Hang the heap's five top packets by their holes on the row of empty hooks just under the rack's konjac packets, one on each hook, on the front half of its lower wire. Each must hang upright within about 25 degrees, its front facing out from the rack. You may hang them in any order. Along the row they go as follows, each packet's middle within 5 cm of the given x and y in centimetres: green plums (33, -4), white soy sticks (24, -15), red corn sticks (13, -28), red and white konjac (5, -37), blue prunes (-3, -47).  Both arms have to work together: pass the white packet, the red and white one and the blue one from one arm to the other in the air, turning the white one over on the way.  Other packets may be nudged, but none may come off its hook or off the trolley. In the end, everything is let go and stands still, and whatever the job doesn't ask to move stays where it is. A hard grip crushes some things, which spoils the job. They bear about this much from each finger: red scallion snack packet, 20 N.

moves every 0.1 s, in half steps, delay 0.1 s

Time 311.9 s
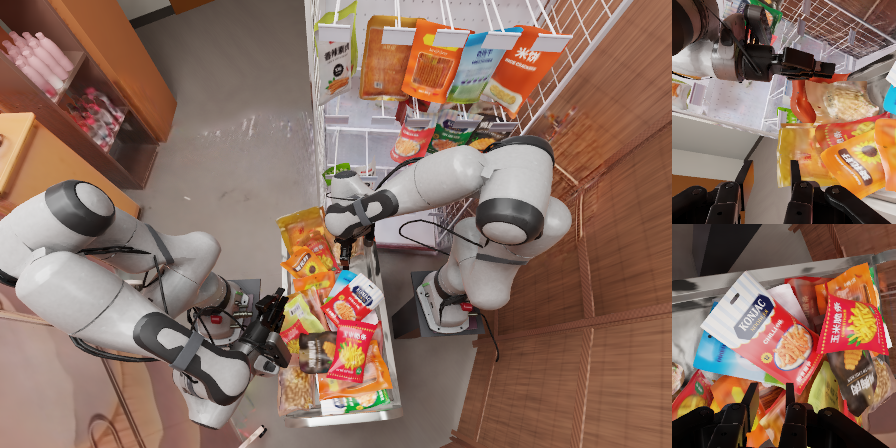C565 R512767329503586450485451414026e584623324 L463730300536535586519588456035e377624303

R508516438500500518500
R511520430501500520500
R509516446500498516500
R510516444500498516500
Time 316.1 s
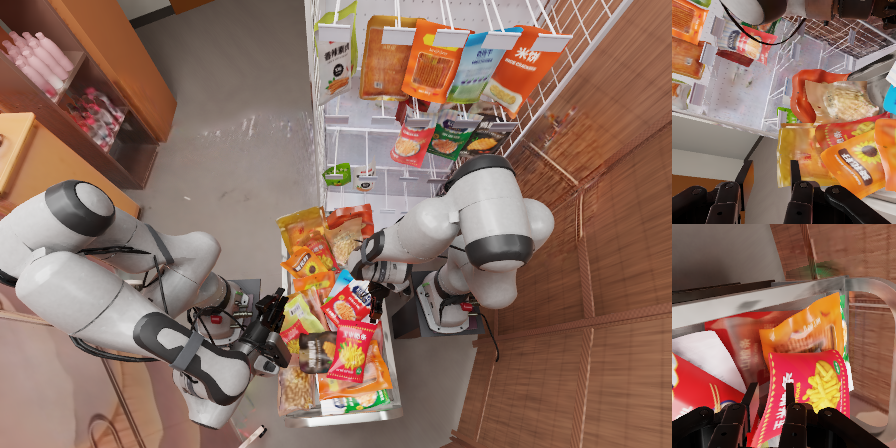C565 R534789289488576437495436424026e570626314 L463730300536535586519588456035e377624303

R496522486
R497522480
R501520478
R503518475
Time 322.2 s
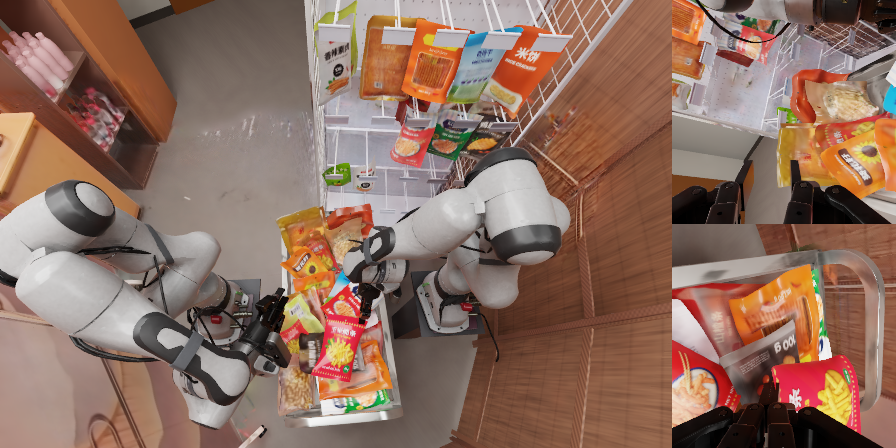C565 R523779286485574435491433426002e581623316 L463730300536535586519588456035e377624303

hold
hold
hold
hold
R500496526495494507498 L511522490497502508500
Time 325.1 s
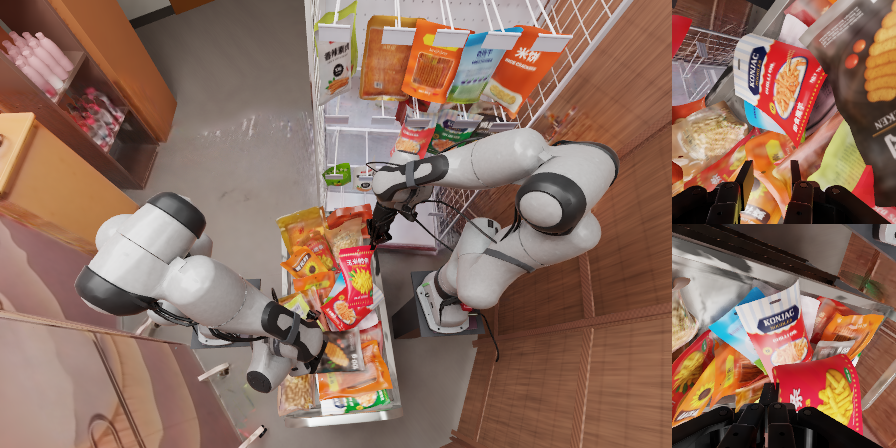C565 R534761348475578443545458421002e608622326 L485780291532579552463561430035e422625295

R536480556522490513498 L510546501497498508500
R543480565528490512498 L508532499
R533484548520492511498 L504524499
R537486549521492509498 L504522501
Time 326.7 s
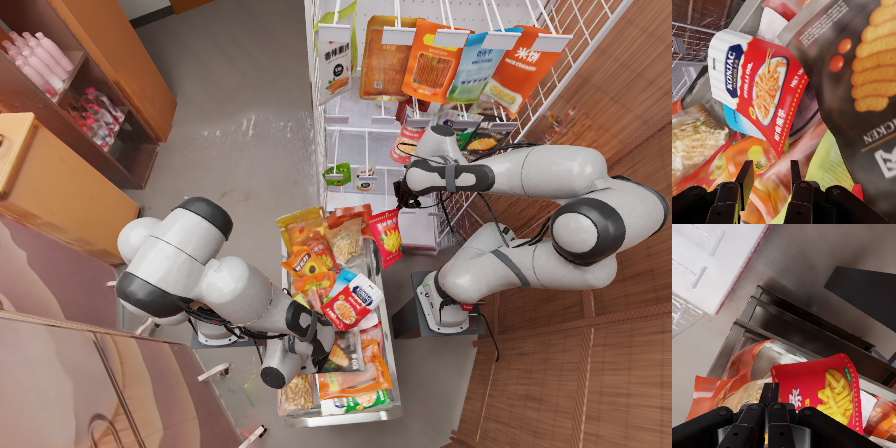C565 R561755385484597484554495416002e621625310 L487788290527582550461557428035e433629295

R557538545515500478498 L501494504
R566544554517502473498 L501494504
R570552555516506472498 L501494504
R572558555516508472498 L501494504
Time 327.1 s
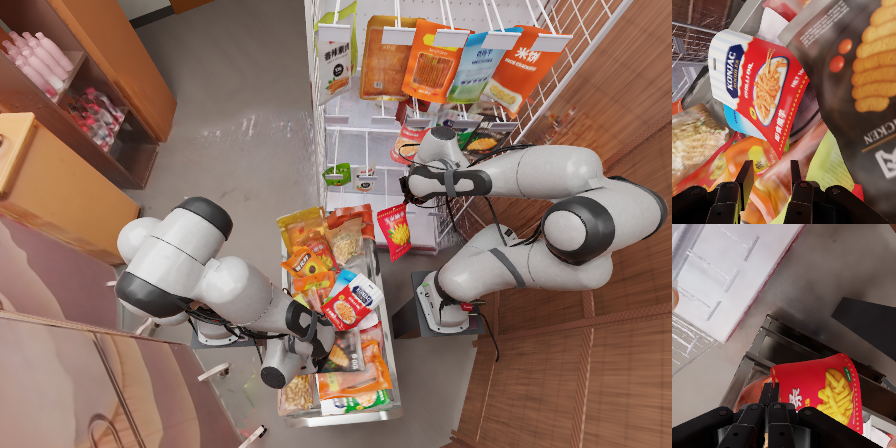C565 R569758393493600495553499415002e618624310 L487788290527582550461557428035e433629295

R574564554516510472498 L499496504
R554554537509506479498 L496498503
R551560535508510483498 L496498503
R552568537510514484498 L496500503
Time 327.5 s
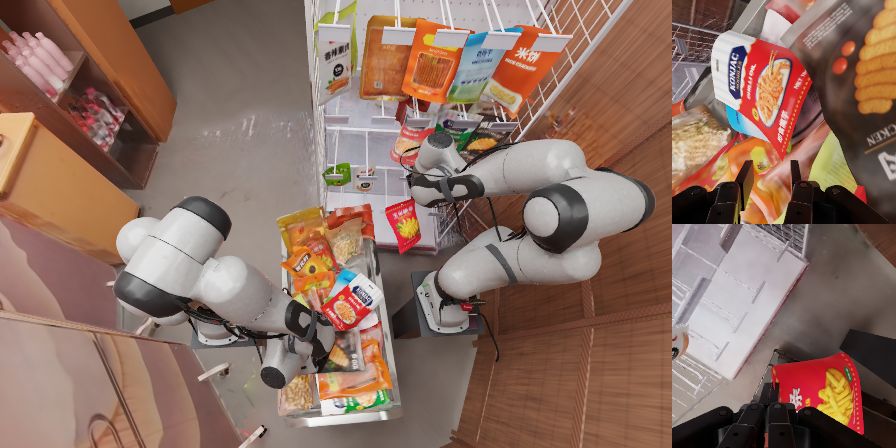C565 R578764400504600505548502413002e611622315 L488787290528582550461558428035e432629295

R559576544512516484498
R558588542511522490498
R554598541510526499498
R545592536508524501498
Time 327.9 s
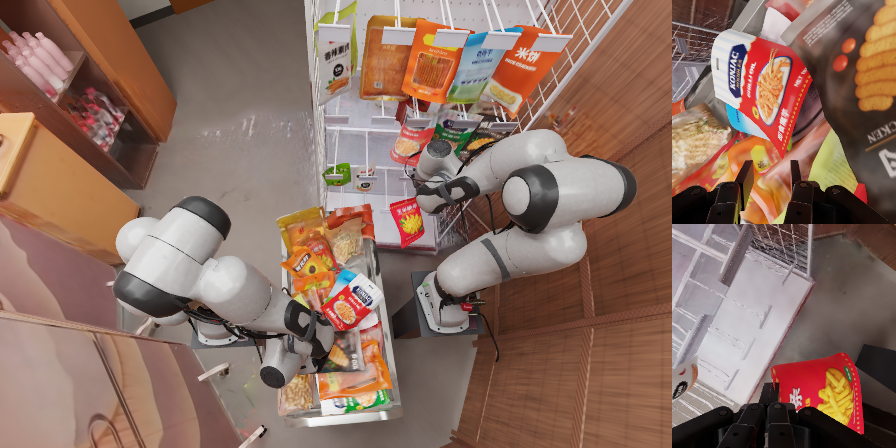C565 R584771407509599514540509409002e604622324 L487787291528582550461558428035e432629295

R541594535507526507498
R538594539508528513498
R534590542506528515498
R534588540506526515498
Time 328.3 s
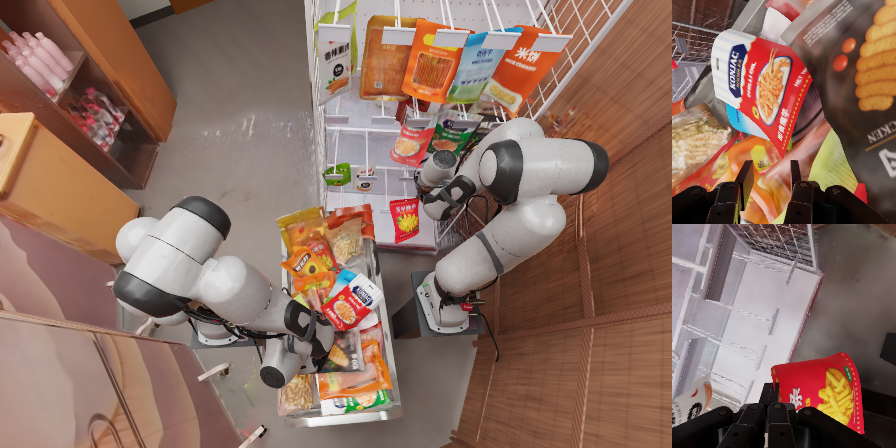C565 R587781411503598520526518405002e598625339 L487787291528582550461558428035e432629295

R530582542504522516498
R524576543504520516498
R519566538502516512498
R517558536499512508498
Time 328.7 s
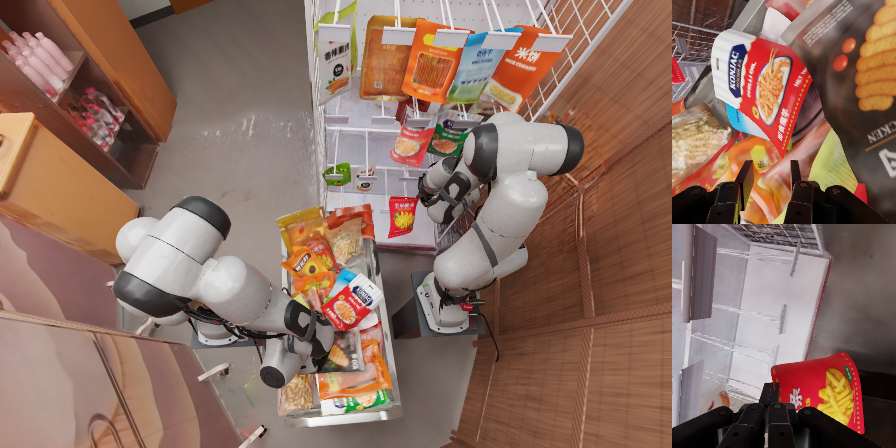C565 R590789416495597525512525404002e596631354 L487787291528582550461558428035e432629295

R513550533499510506498
R510542531499506506498
R510538527499506504498
R511538525499504504498e505536550
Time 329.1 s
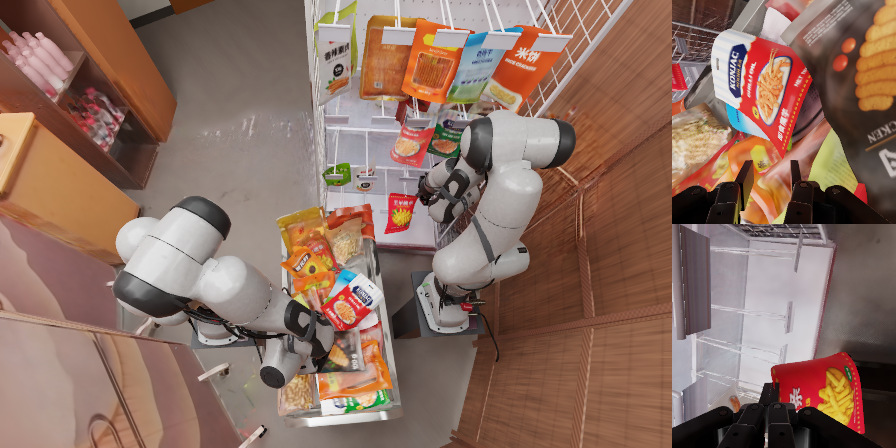C565 R590792419492596526507526404002e598634360 L487787291528582550461558428035e432629295

R511538523499504504498
R511538523499504504498
R515536518
R514534514
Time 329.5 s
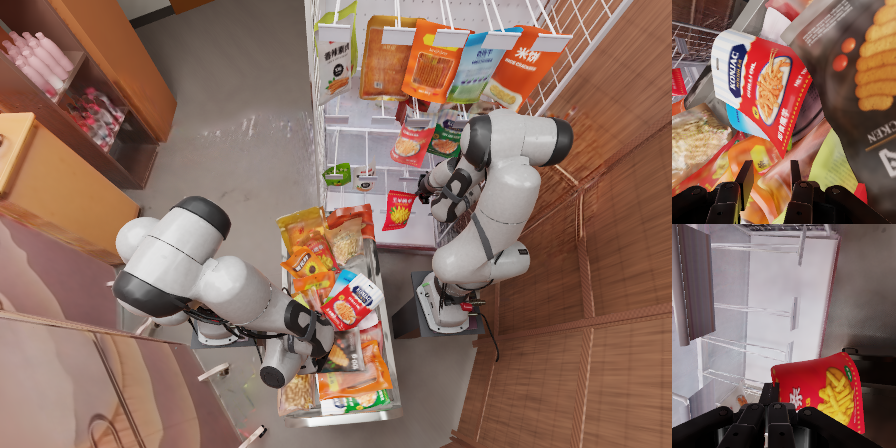C565 R590794422489596527503528404002e599637364 L487787291528582550461558428035e432629295

R511530509
R509528507
R509526505
R510524503
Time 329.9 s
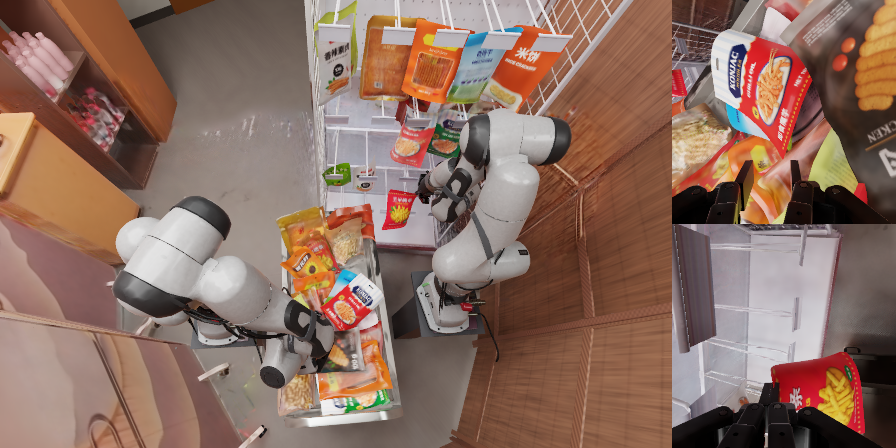C565 R590795423489596527502528404002e599638365 L487787291528582550461558428035e432629295

R510522503
R508518503
R504510501
hold
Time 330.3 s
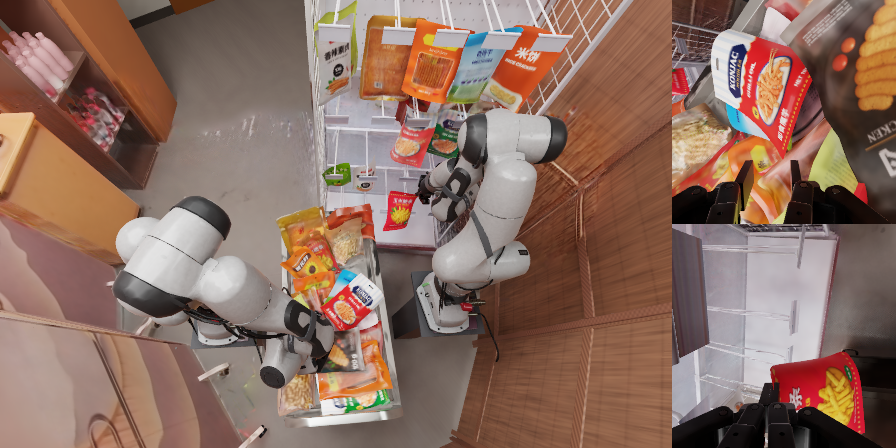C565 R592798423490596526503526404002e599640368 L487787291528582550461558428035e432629295

hold
R498494500
R500494500
R500494498
R500494498
R500494498
R500494498
R500494498
R500496498
R499496496
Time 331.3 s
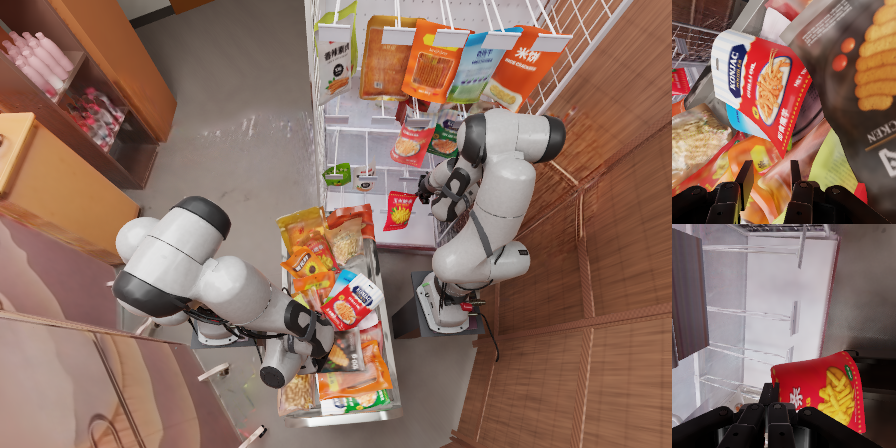C565 R592798424490596526503527404002e599640368 L487787291528582550461558428035e432629295

R501498496
R501500494
R501500494
R501500494
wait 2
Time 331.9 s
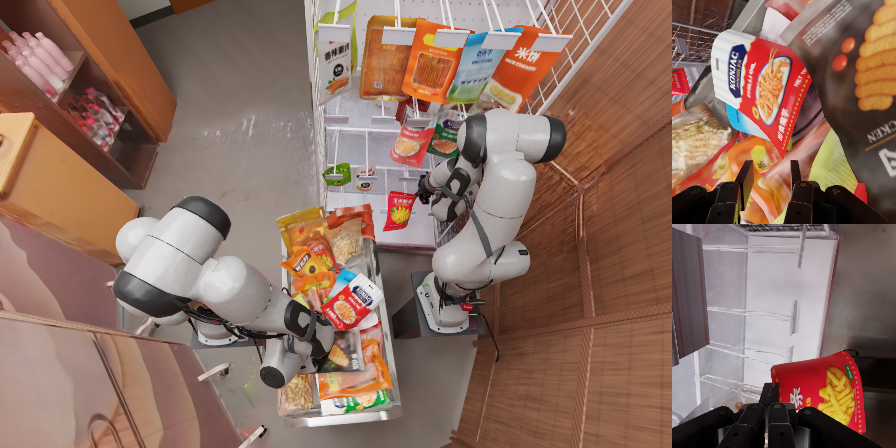C565 R591798423489596526503526404002e599640368 L487787291528582550461558428035e432629295

hold
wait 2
R506508511500502502498 L505526507502500500500
R509514523501506504498 L510554517504500499500
R513518535503508508498 L511576523
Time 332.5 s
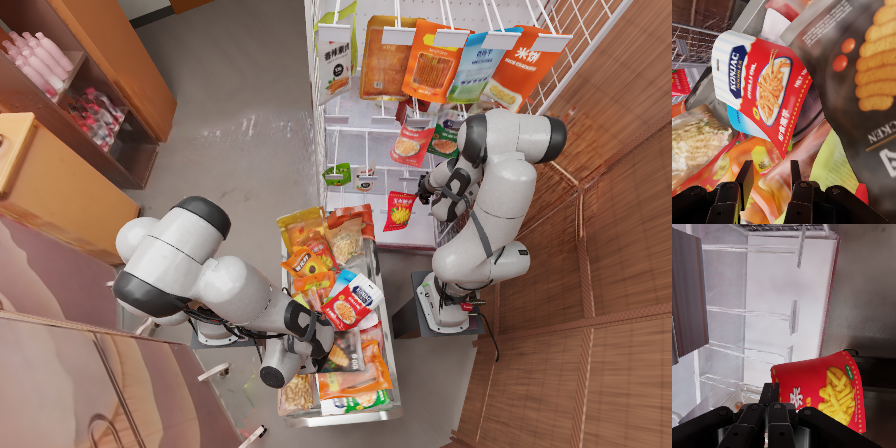C565 R592798423489596526502527404002e600640368 L488788291529581551460559430035e434630295

R512524545503510510498 L509596523504496499500
R507530552504510512498 L504600518502494502500
R499532555504508514498 L504596512500494502500
R493530555502508514498e548542540 L508584513
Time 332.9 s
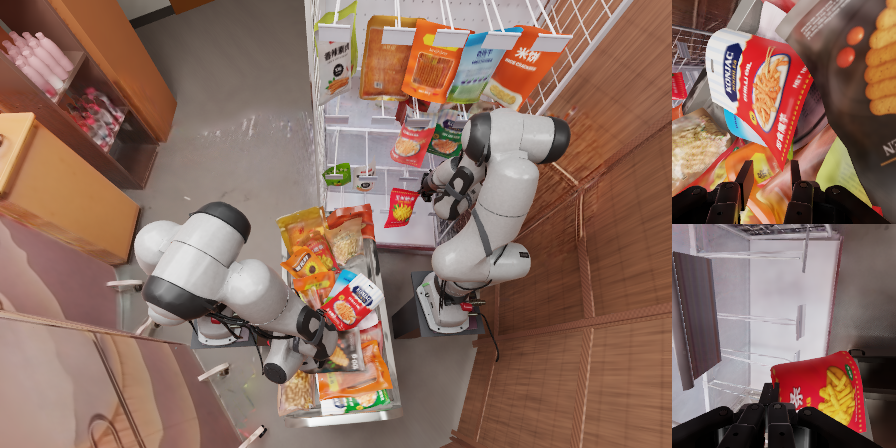C565 R595798427489595528498528404002e603641369 L489796294530580552460560431035e442634295

R492526556502506512498 L510572517
R493522551501504510498 L513558524
R496522547501504506498 L514548528
R496518541501502504498 L515542532
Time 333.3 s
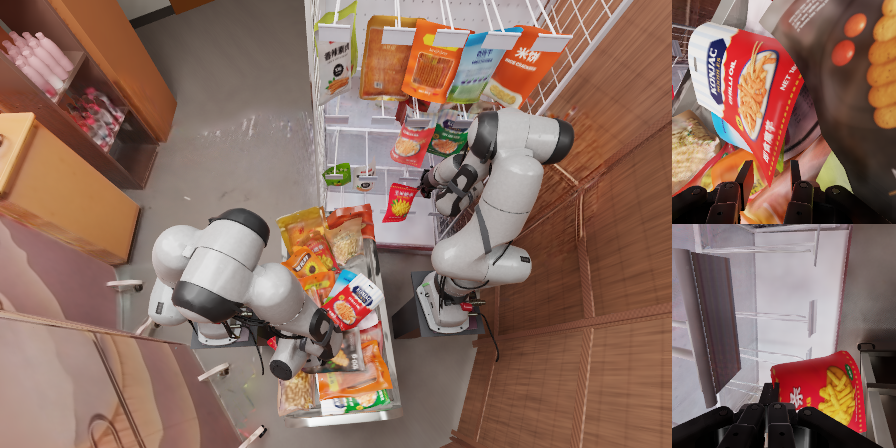C565 R595799433485594529495529404002e608644372 L491803297529580552459560431035e450640295

R493516539 L513540533
R492510533500496502498e534516510 L507536523
R496504531500494502498e539512505 L500532514
R498498527502492502498 L497528505
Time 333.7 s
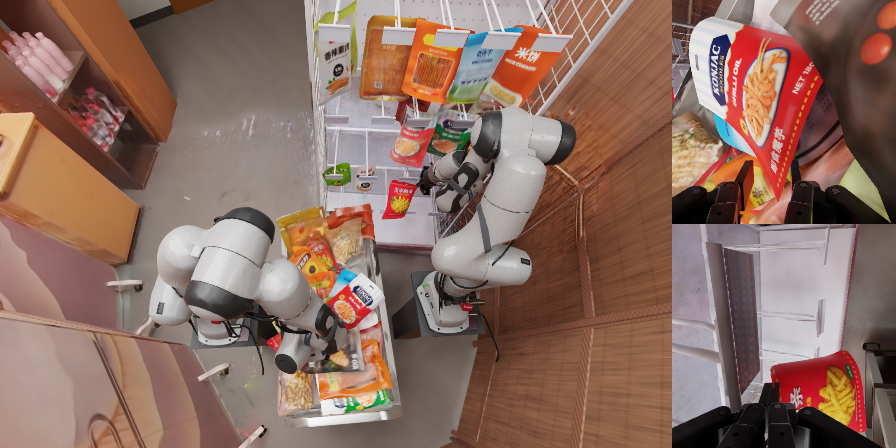C565 R594799437485594530496530405002e610645372 L494805301529580553460561431035e453642296

R501492524502490502498 L496526501
R501488520502490500498 L494524501
R501484520504490499498 L494524501
R503482520504490499498 L494522501
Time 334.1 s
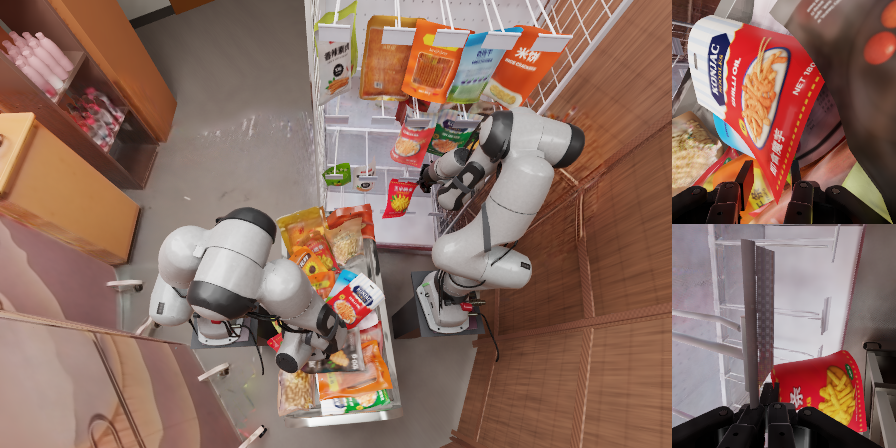C565 R594797439483594530500531405002e615645371 L494806301529580553460560431035e454643296

R500480516504490499498 L494518499
R500484516502492500498 L495510497
R502484514502494500498 L497506496
R500484514e524496485 L497502496
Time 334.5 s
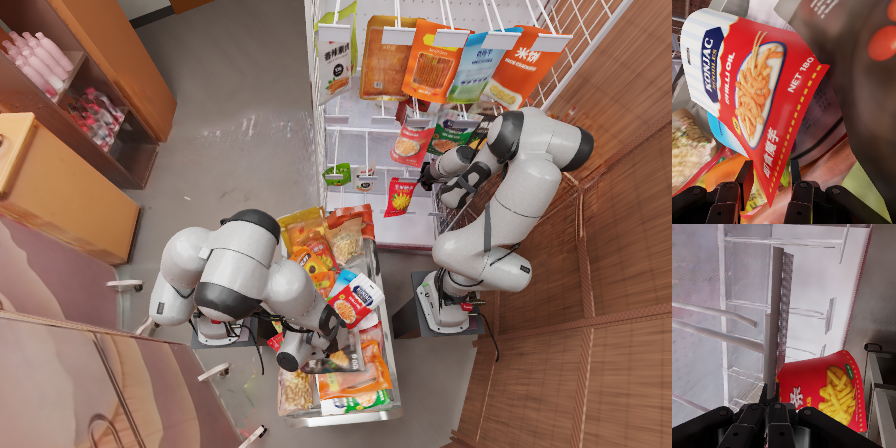C565 R594794439482593531504532405002e619643368 L494808302528580553461560430035e455644296

R500486514502496500498
R498490512
R499494508
R497498506
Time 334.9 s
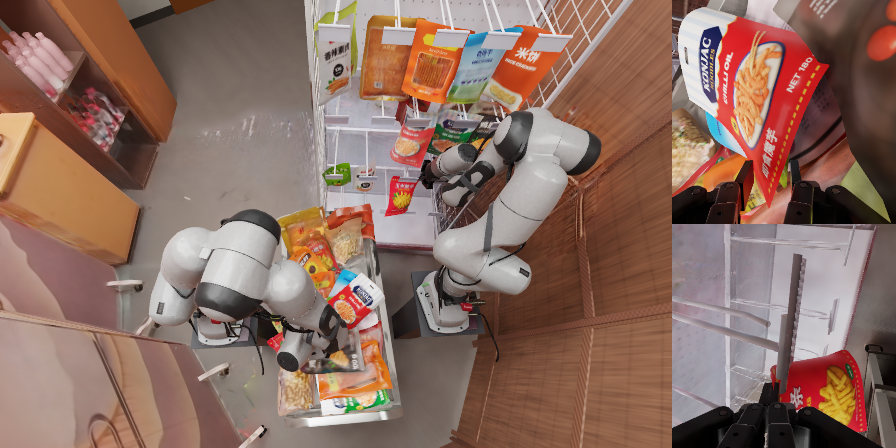C565 R594793440482593531505532406002e621643367 L493809302528580553461560430035e455644296

R497500506
R497500505
R499500504
R499500504
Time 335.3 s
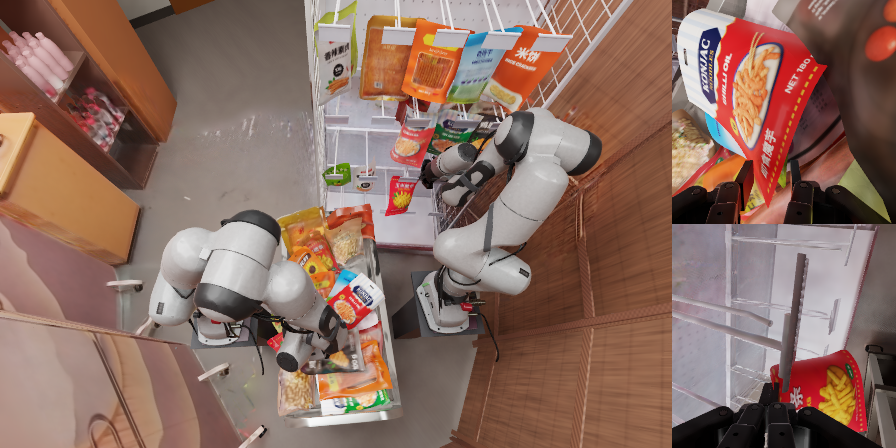C565 R594792441482593531506533406002e621643366 L493809301528580552461560430035e455644296

hold
hold
hold
hold
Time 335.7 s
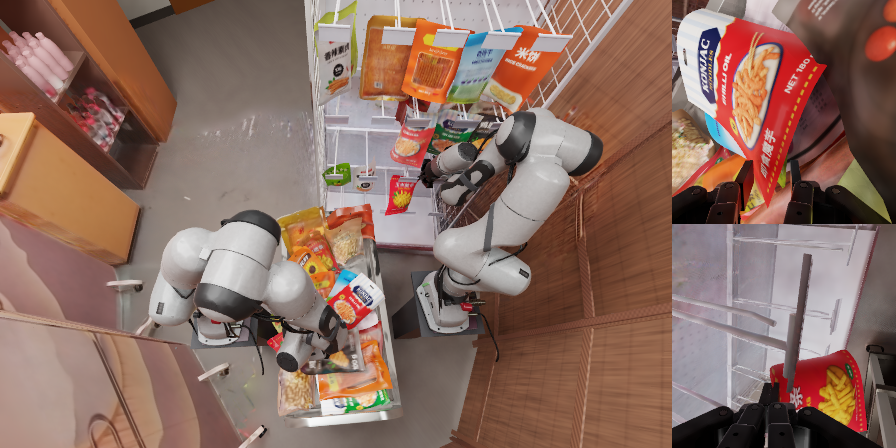C565 R594792441482593531506533406002e622643366 L493809301528580552461560430035e455644296

R498504498
R498504498
R498504500
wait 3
R498504502 L500498500502500500466
R498506502500502502498 L500498500502500500466
R498504502 L500498502502500500469
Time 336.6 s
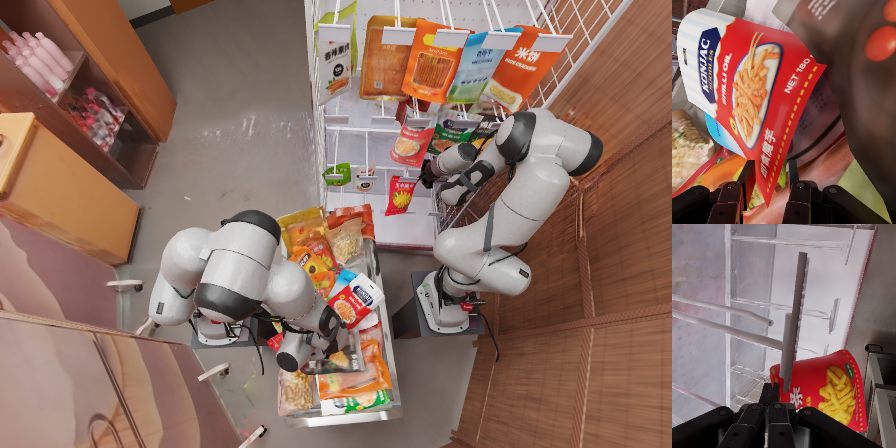C565 R594793441482593531505532405002e622643366 L493809301528580552461560430027e455644296

R499502504 L500498502502500500479
R499502508 L500498502502500500482
R502502512 L500498502502500500483
R500502516 L500498502502500500484
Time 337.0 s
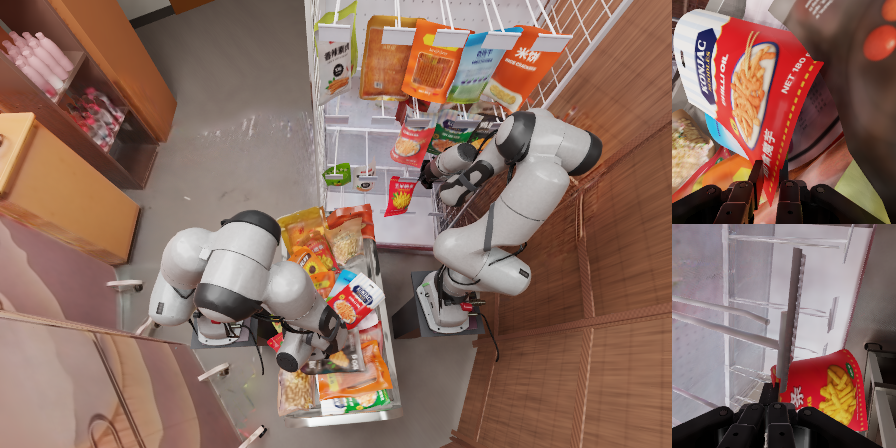C565 R594793440481593530505532405002e622643367 L493809301528580552461560430017e455644296

R501504522 L500498502502500500484
R502506526502502502498
R502510528503504504498
R499508524503504504498
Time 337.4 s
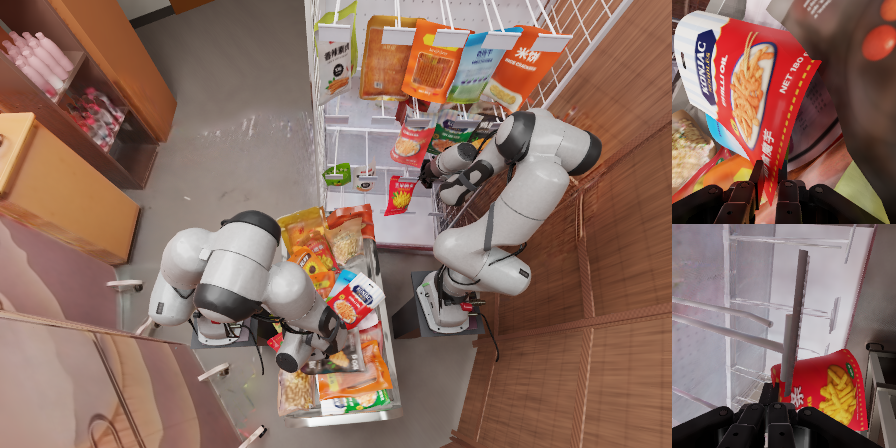C565 R594794442481593531504532405002e622644367 L493809301529580553461560430015e455644295

R499510524503506506498
R498510527503508508498
R498506527505508507498
R498504527505506505498
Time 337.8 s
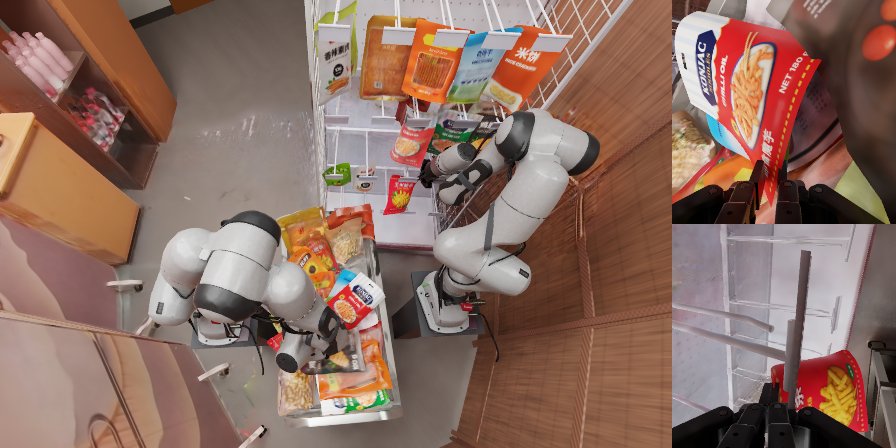C565 R594795443480593531501531405002e623645369 L494809301529580553461560430015e455644295

R499500524505504505498
R499498524505504503498
R499496524505504503498
R501496524505504503498
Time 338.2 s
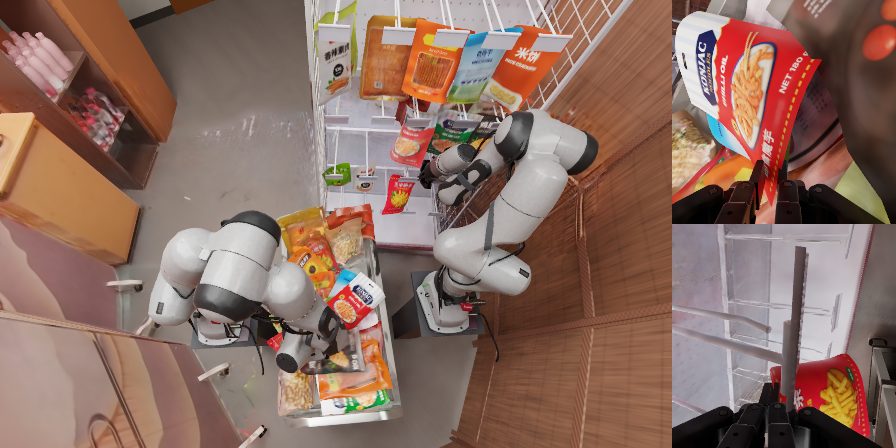C565 R594796443480593531500531405002e623646369 L494808301529580553461560430015e455644295

R501494524505504503498
R501494522505502503498
R501492522
R501492520
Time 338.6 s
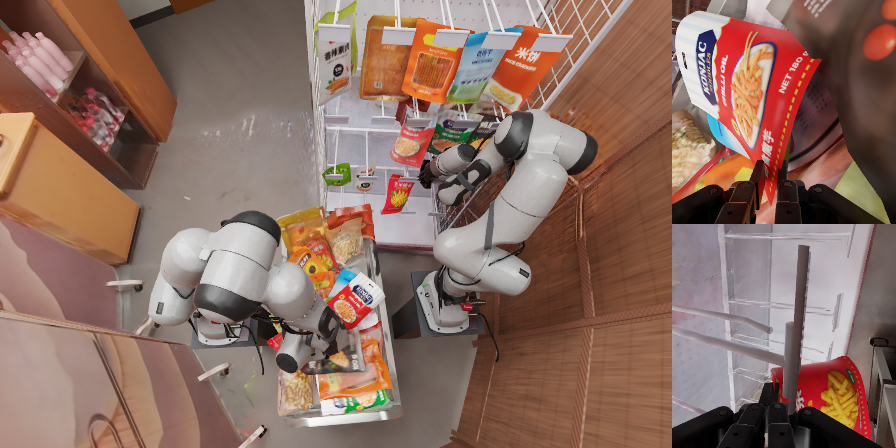C565 R594796443479593531500532405002e623647370 L493808301529580553461560430015e455644295

R501492520e496502503
R501492520
R502488514504500499498
R501484508504496497498
R500480502503494495498
R502478498503494494498
R501478496503494494498
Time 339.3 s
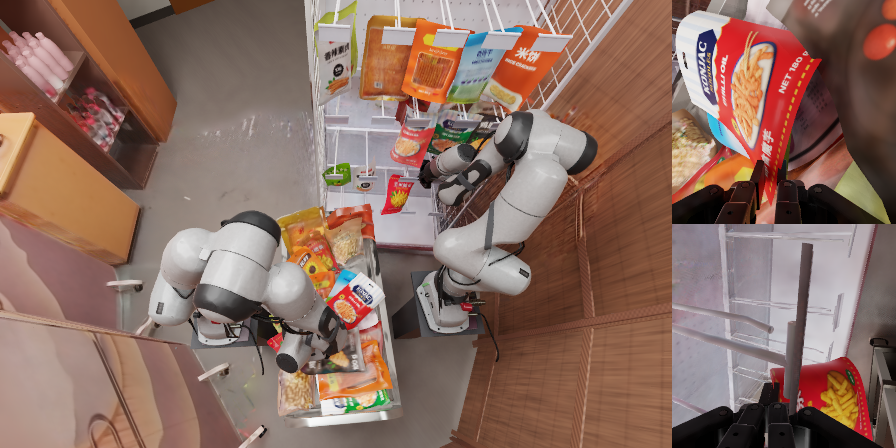C565 R594796443479593531501532405002e623647370 L493808301529580553461560430014e455644295

R503476490501496494498
R502474484501496496498
R502474482
R503476481
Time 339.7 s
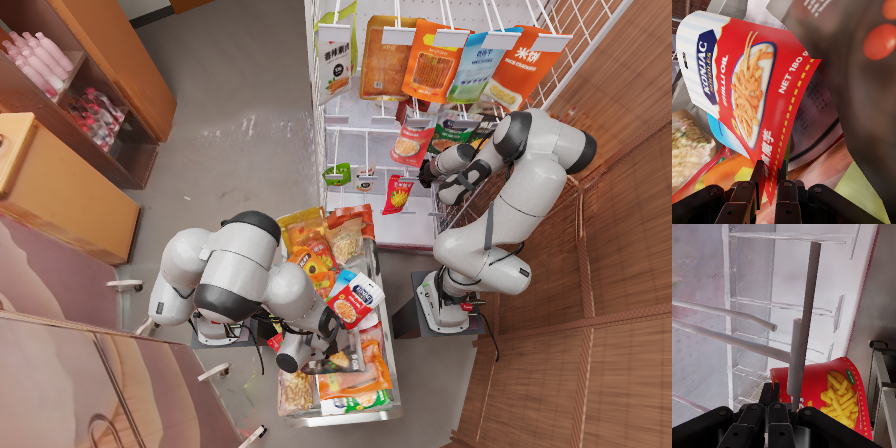C565 R593796443480593531503532405002e623646370 L493808301529580553461560430014e455644295

R503478481
R501480480
R501482480
R501484478
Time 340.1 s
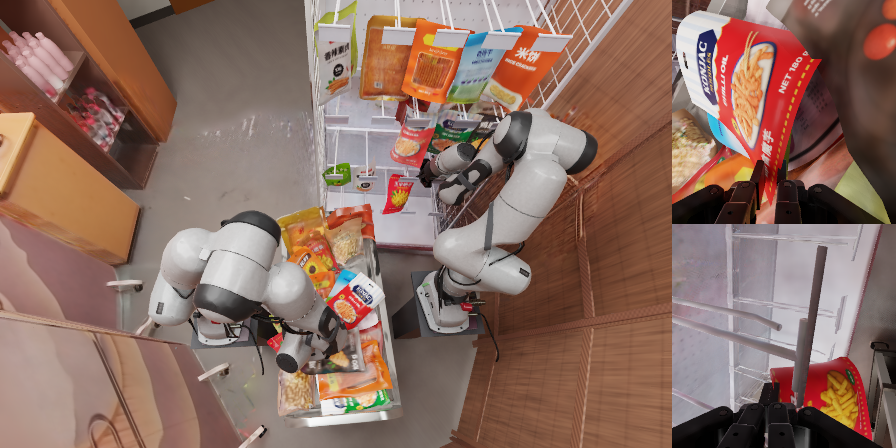C565 R594795444480593532504533406002e622645369 L493808301529580553461560430014e455644295

R501486480
R502490484
R501494490
R499500496
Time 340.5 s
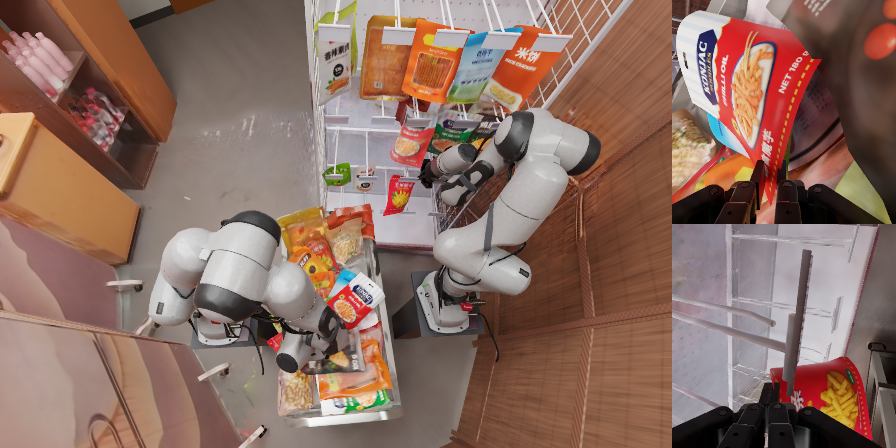C565 R594793441481593532504533406002e622643367 L493808301529580553461560430014e455644295

hold
R498504502
R500506502
R500506502
R500506502
R500506502
R501504504
R501504504
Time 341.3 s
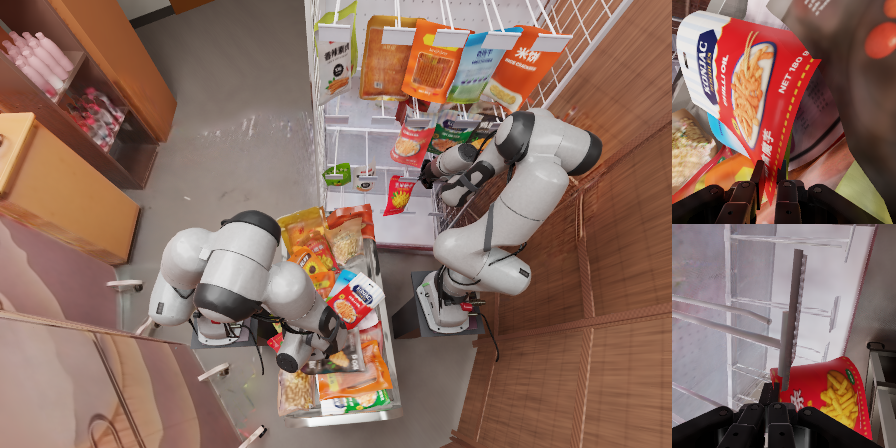C565 R594792441481593531504533406002e622643367 L493808301529580553461560430014e455644296

R501504504
R499504504
R499502504
R499502504
R499502506
R499502504
R499502504
hold
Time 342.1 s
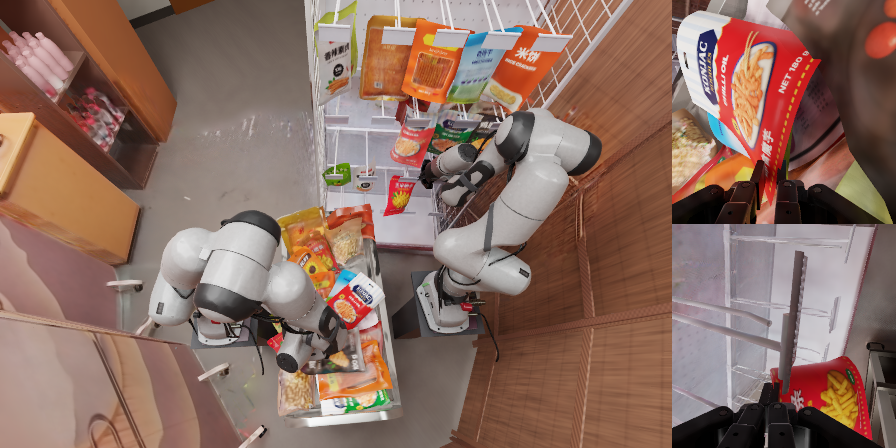C565 R594793441481593531504532405002e622643367 L493808301529580553461560430014e455644296

hold
hold
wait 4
R500496500501506490498
R498494500500512482498
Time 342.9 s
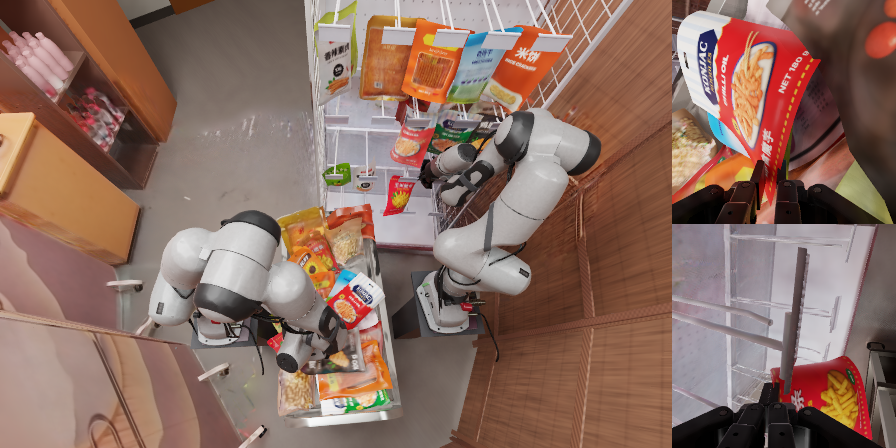C565 R594793441481593531504532405002e620643368 L493808301529580553461560430014e455644296

R496490503500512484498e387474503
R488478504502508488498e414474492
R495474507505506495498
R513480508504504497498
